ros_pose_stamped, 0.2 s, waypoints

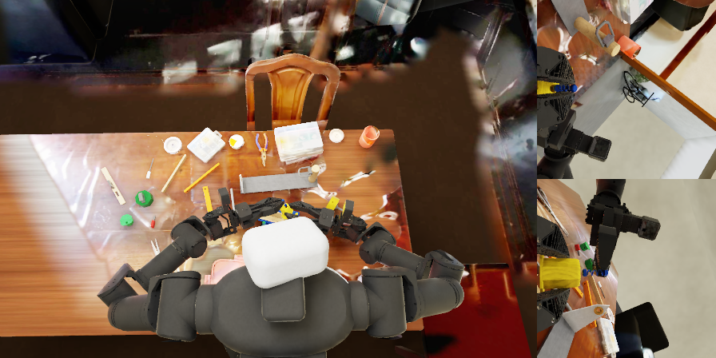R 317 -52 152, 32 95 -1, 87 -30 -38, 35. L 337 -21 192, 35 -93 -10, -72 -34 60, 8. Camera 28 25 1325, 33 0 -94, -2 -100 0
right_pose: {position: {x: 0.3174, y: -0.0517, z: 0.1523}, orientation: {x: -0.647, y: -0.292, z: -0.482, w: 0.515}}
right_gripper: {position: 0.0355}
left_pose: {position: {x: 0.3373, y: -0.0214, z: 0.1921}, orientation: {x: 0.714, y: -0.206, z: 0.402, w: 0.535}}
left_gripper: {position: 0.0082}

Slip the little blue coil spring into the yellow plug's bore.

right_pose: {position: {x: 0.3176, y: -0.0517, z: 0.1522}, orientation: {x: -0.647, y: -0.292, z: -0.481, w: 0.515}}
right_gripper: {position: 0.0000}
left_pose: {position: {x: 0.3336, y: -0.0242, z: 0.1870}, orientation: {x: 0.713, y: -0.206, z: 0.401, w: 0.537}}
left_gripper: {position: 0.0000}
